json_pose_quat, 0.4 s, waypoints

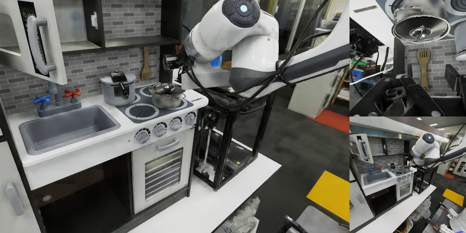R 626 55 159, 77 -26 -58, 32 95 1, 50. Camera 97 524 381, 65 -58 -49, -64 -76 6
{"arm": {"position": [0.626, 0.055, 0.159], "rotation": [0.454, 0.145, 0.876, -0.071], "gripper": 0.050}}

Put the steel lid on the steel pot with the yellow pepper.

{"arm": {"position": [0.627, 0.054, 0.159], "rotation": [0.450, 0.146, 0.878, -0.077], "gripper": 0.051}}
